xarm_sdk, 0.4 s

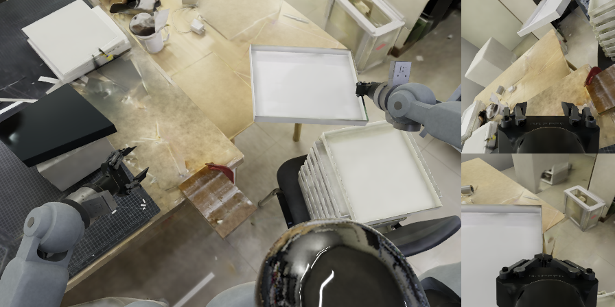R 668 -339 225, 74 2 -67, -5 -99 -10, 2. L 444 283 263, 76 -42 -49, -64 -37 -67, 62. Camera -25 89 1115, 48 -3 -88, -7 -100 0
right.set_servo_cartesian([668.3, -339.1, 225.2, -171.9, -47.3, -9.1])
right.set_gripper_position(16)
left.set_servo_cartesian([444.0, 283.3, 262.7, -126.0, -33.6, -96.9])
left.set_gripper_position(520)

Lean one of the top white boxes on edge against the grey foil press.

right.set_servo_cartesian([684.0, -311.7, 236.0, -172.8, -47.9, -7.5])
right.set_gripper_position(0)
left.set_servo_cartesian([458.1, 235.2, 269.2, -121.6, -31.0, -103.2])
left.set_gripper_position(513)
